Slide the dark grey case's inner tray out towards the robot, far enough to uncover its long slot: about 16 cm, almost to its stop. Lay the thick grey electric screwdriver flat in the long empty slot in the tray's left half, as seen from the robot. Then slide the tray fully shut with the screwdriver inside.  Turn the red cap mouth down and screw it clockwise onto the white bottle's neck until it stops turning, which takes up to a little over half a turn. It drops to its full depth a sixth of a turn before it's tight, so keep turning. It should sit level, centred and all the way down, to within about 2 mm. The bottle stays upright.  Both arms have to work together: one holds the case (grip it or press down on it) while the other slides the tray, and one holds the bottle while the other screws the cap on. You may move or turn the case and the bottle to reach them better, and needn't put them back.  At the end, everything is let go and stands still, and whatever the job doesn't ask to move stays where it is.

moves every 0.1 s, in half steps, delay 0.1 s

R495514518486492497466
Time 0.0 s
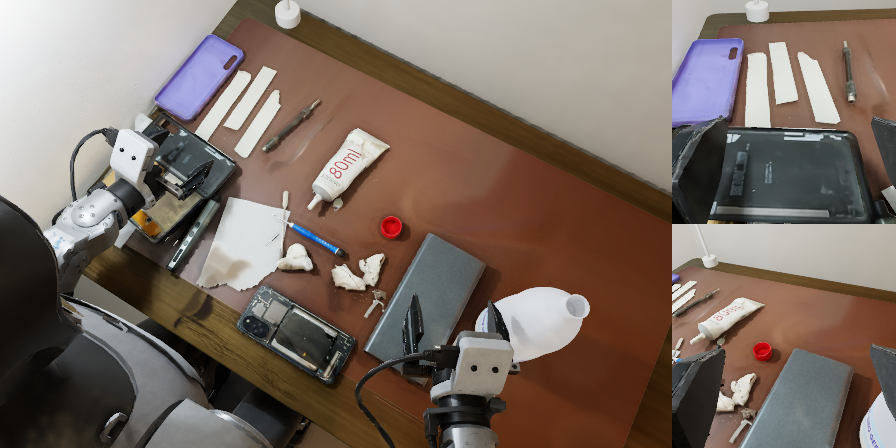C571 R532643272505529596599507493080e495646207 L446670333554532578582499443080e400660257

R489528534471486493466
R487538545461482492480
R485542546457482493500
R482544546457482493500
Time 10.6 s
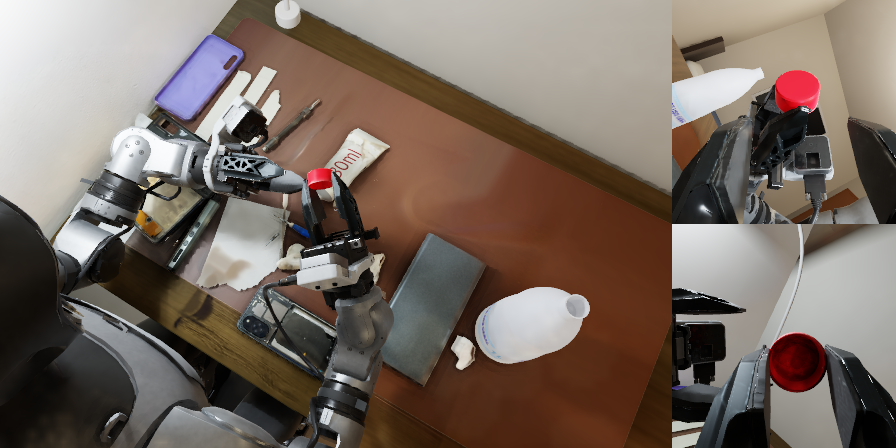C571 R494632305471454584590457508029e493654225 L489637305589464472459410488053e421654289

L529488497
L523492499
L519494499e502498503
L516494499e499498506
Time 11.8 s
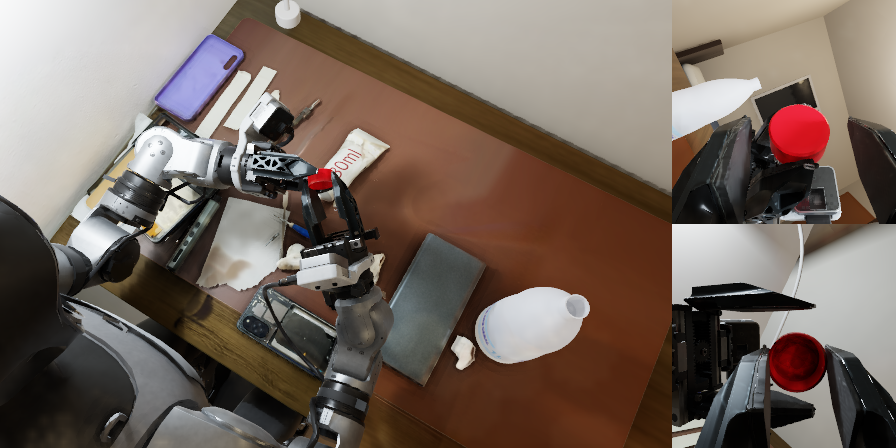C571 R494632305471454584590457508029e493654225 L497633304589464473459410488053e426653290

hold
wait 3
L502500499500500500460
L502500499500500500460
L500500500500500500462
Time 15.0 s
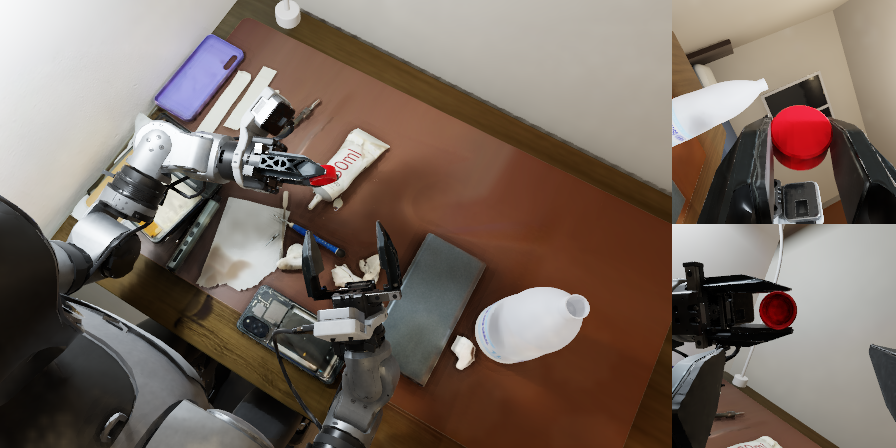C571 R502638291483457589593464501079e490651212 L498632305591469472463409480029e427652291

R551494458488528518500 L501488504529486514490
R561496447485534520500 L501478502534486515490
R562496446483534521500 L500478500534486515490
R562494446485534520500 L500476500534486515490e495492513
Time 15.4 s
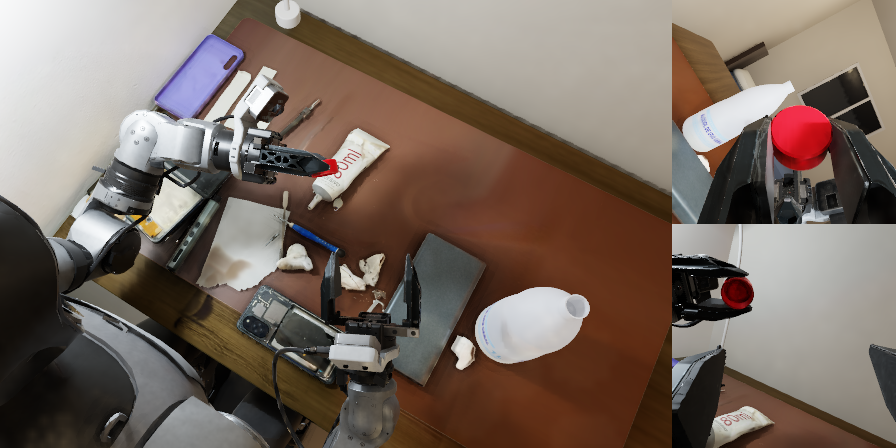C571 R510638283502464593596474488079e486646203 L499631306596484475475411461029e427651292

R562494446486534522500 L500478500536484514490e491492516
R562496446486536522500 L503478498536486514490
R562496446483536521500 L505478497534486515490
R563498443483534521500 L503480501536486517490
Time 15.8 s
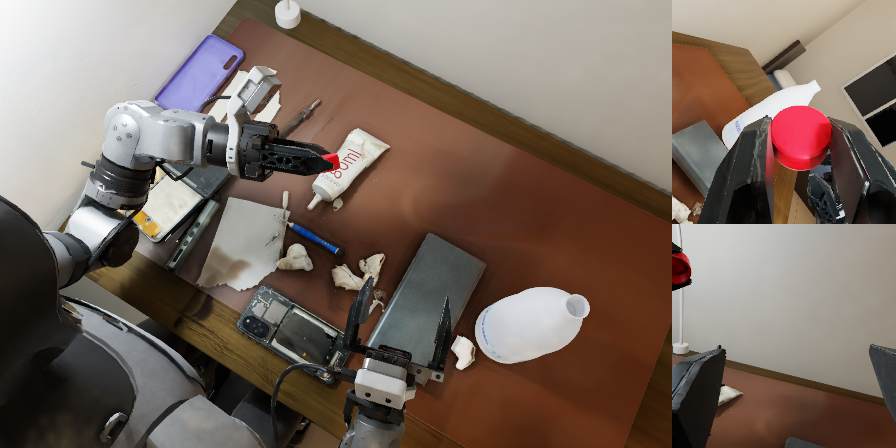C571 R520637273526475593594486470079e482640195 L499627306598499482488421440029e427649294

R563498443483534521500 L502484499537486519490
R563498440483536521500 L502486499537486519490
R562498441481536522500 L502486499537484519490
R563498440480534521500 L502486499536484517490
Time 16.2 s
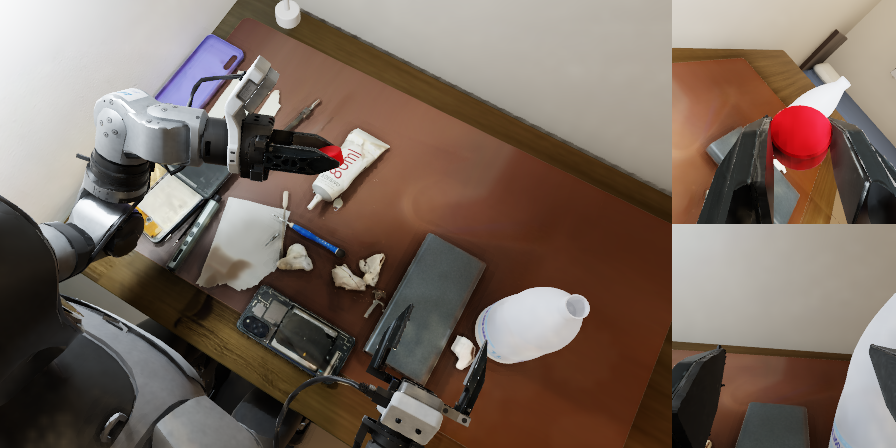C571 R531638263548489587587495452079e480631189 L500624306599513492502436423029e429646297

R563498443482534520500 L501486502534486518490e503474522
R544498458487524513500 L501492502521490513490e496480519
R543498481491518508500 L501494502517492510490
R546498493490514507500 L501494502514492507490
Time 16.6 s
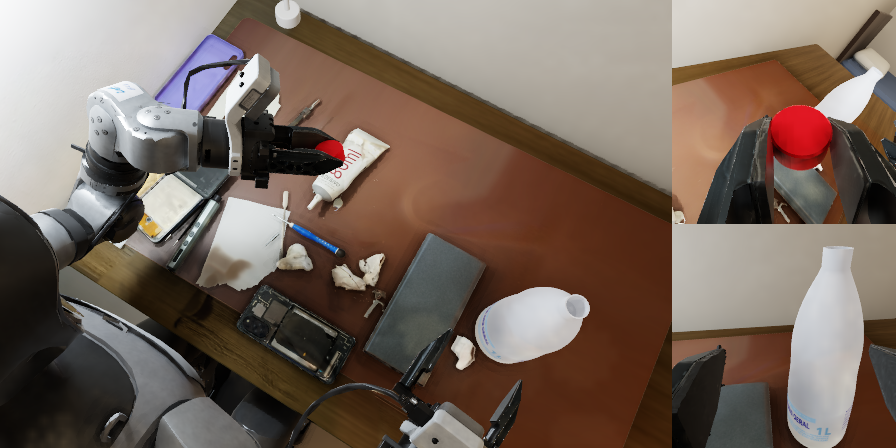C571 R539637256562502579579500438079e481625186 L501622306597523503513453413029e430642300

R548500496489514505500 L501490504517490508490
R545502491491514504500 L500492507514490507490
R534500489494512502500 L500494507508494504490
R521498488494508499500 L500492507516492509490
